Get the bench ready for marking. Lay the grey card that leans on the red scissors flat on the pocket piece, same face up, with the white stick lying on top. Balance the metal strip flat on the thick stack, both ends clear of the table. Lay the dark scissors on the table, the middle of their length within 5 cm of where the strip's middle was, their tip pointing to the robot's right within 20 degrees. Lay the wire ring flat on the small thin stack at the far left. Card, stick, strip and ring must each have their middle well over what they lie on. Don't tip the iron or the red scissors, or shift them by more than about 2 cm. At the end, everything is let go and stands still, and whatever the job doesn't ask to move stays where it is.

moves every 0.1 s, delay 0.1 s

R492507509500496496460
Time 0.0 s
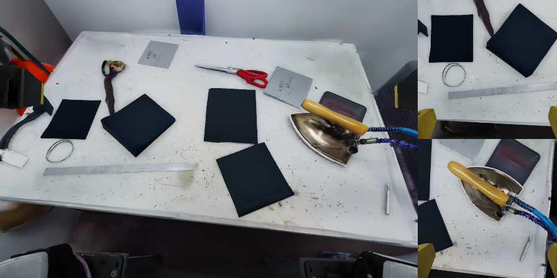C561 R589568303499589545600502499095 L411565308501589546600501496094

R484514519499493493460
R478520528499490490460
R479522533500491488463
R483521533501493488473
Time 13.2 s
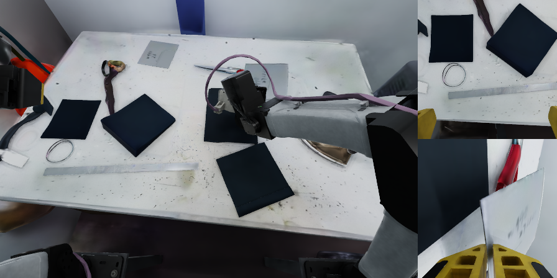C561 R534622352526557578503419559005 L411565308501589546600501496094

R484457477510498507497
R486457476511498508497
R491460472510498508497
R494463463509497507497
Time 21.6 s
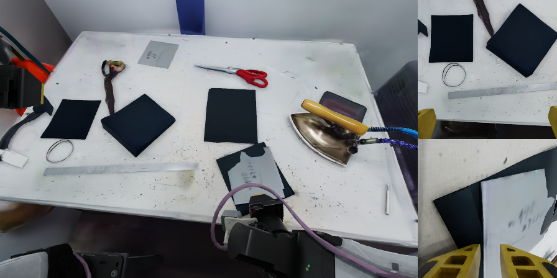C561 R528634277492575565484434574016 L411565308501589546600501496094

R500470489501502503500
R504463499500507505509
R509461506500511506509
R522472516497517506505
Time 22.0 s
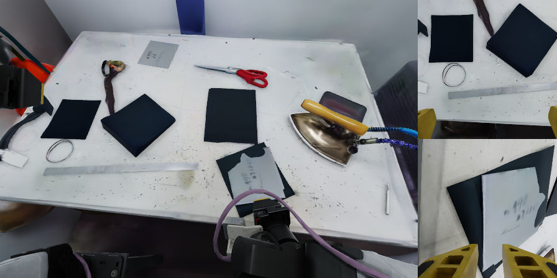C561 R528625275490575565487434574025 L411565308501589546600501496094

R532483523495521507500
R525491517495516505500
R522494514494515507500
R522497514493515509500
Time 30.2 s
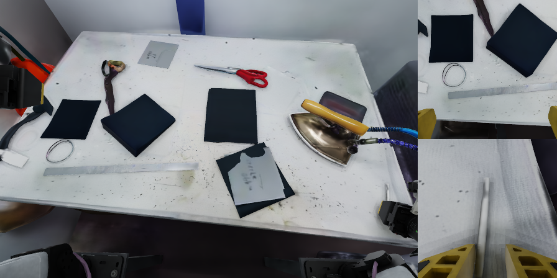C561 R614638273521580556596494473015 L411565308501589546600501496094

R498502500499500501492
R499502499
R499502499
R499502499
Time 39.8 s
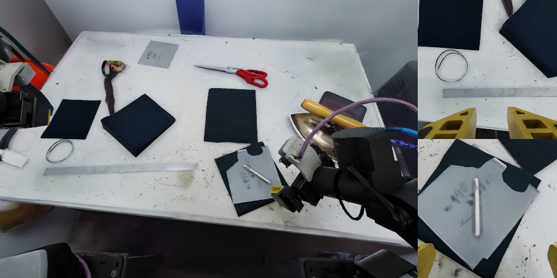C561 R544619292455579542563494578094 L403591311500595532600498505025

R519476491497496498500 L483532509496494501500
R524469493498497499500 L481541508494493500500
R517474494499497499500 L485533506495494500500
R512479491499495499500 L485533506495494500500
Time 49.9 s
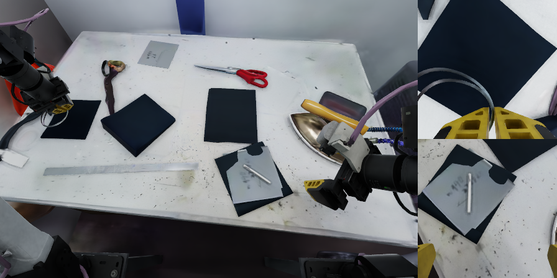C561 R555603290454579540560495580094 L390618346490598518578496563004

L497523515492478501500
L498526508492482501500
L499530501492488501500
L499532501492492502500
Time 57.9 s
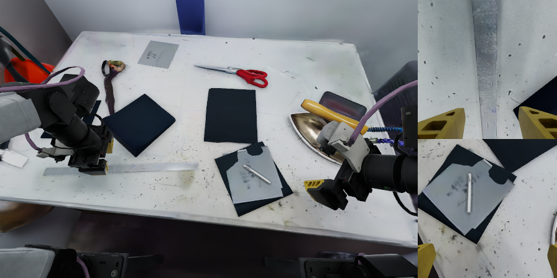C561 R555603290454579540560495580094 L430622302499600500497500600045

L500516496
L501516497
L501516496
L500517496
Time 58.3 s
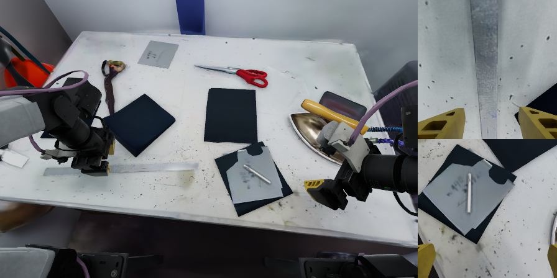C561 R555603290454579540560495580094 L431625302499600500498500600045

L500517496
L500516497
L500516497
L500516497
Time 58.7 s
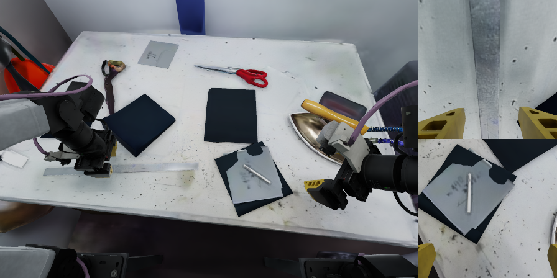C561 R555603290454579540560495580094 L431627302499600500498500600045

L500516496
L500516496
L500517496
L499516495
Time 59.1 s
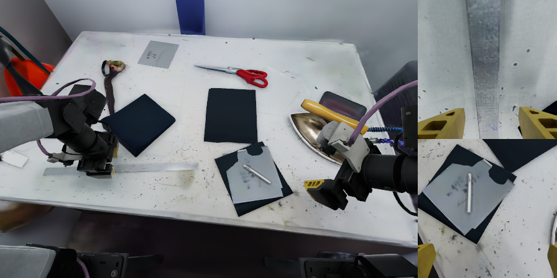C561 R555603290454579540560495580094 L431630302499600500498500600045

L499516495
L499516496
L500516496
L499516495
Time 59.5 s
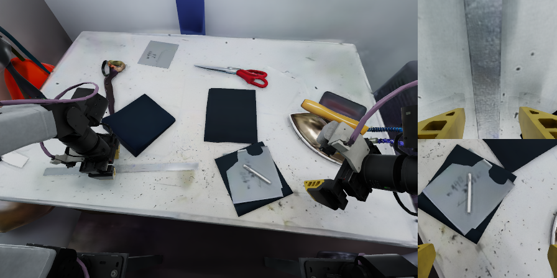C561 R555603290454579540560495580094 L431632302499600500498500600045

L499515495
L499515495
L499515496
L499515495
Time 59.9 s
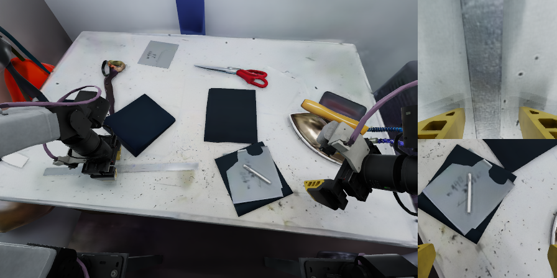C561 R555603290454579540560495580094 L431634302499600500498500600045

L499515495
L499515494
L500500500500500500500
hold
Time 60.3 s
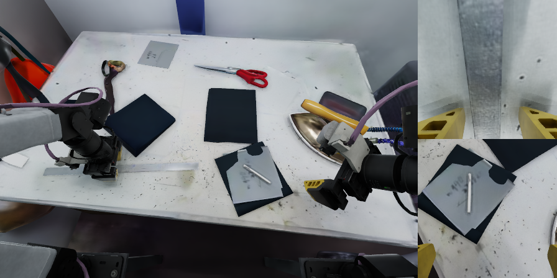C561 R555603290454579540560495580094 L431635303499600500498500600045

L500499500
hold
L500500500500500500471
L500501499500500500471
L500501499500500500485
L500501499500500500494
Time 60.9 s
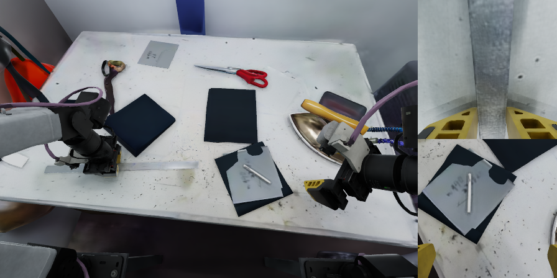C561 R555603290454579540560495580094 L431635303499600500498500600023

L500501499500500500494
L500501499500500500494
L500490499500500500504
L500479499
L501464501
L502453505
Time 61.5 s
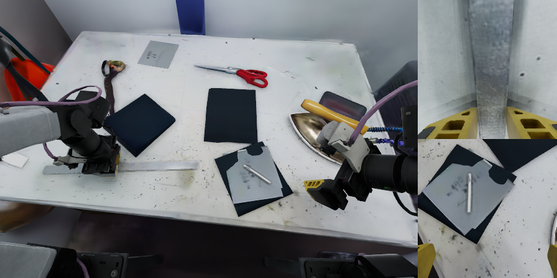C561 R555603290454579540560495580094 L431632303499600499498501600023

L504460508500505500500
L505471506497510501500
L507485507495517501500
L509494511494522502500
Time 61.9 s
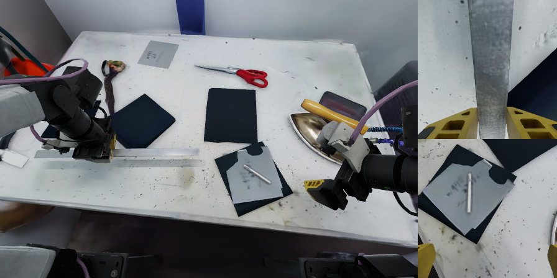C561 R555603290454579540560495580094 L433619308500600503503497600023

L510501517494526502500
L511503520494528502500
L512503523496529502500
L512503525496529501500
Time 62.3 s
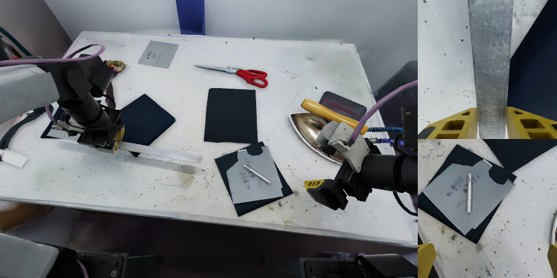C561 R555603290454579540560495580094 L437619315499600499527501596023

L512503525496529501500
L511503525496529502500
L511504524496529502500
L511504523496529502500
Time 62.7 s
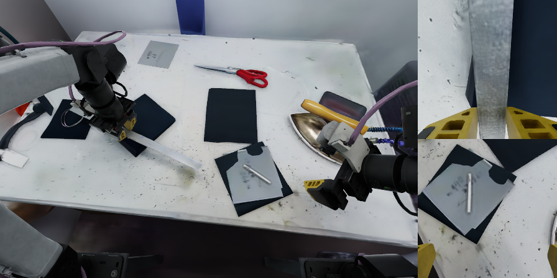C561 R555603290454579540560495580094 L441619324498600498551502586023

L510504523496529502500
L510505523496529503500
L509505523496530503500
L509505523495530503500
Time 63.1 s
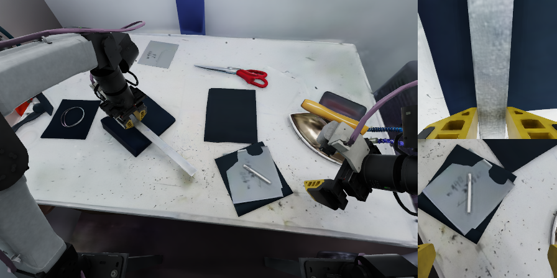C561 R555603290454579540560495580094 L445620333498600498571503570023

L507507519495528504500
L505509515495525504500
L502511508495520504500
L500512505496517503500
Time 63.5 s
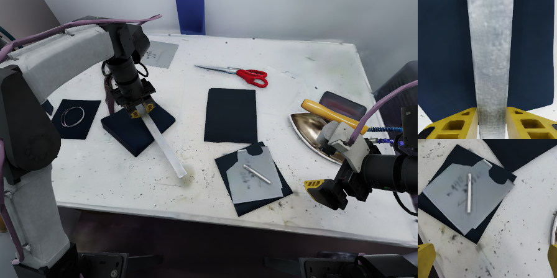C561 R555603290454579540560495580094 L448621340496600496585505552023

L498516504497511503500
L498518504498508503500
L498517505499505502500
L499517505499504502500
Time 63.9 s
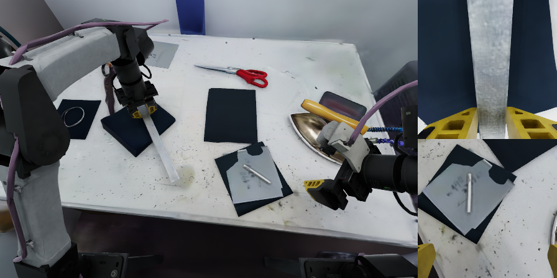C561 R555603290454579540560495580094 L448624340495600494589507545023

L499517504500503502500
L498518503500503502500
L498519502499503502500
L498519501499503502500
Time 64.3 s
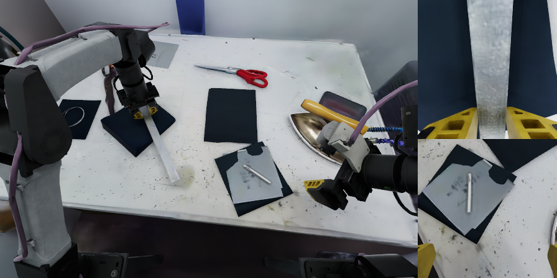C561 R555603290454579540560495580094 L449626341496600495589506545023

L498518501499502502500
L498516501499502502515
L498514501499502502514
L498513501499502502510
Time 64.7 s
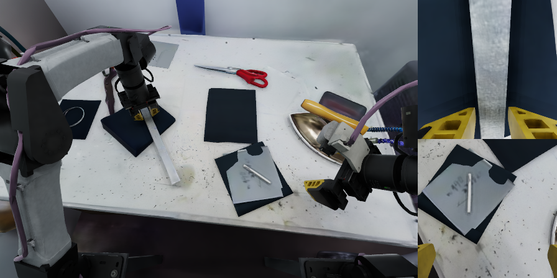C561 R555603290454579540560495580094 L449627341496600496589506545037

L497513500498502502500
L497513499498502502500
L497511499498502502500
L498507499
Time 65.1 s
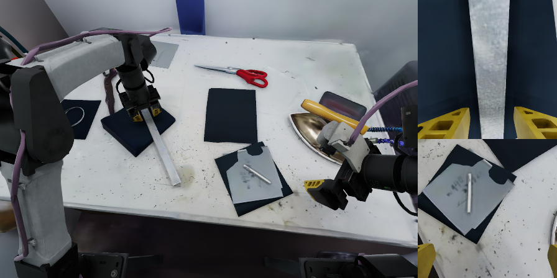C561 R555603290454579540560495580094 L448629341495600494590507544037

L499502500
hold
hold
hold
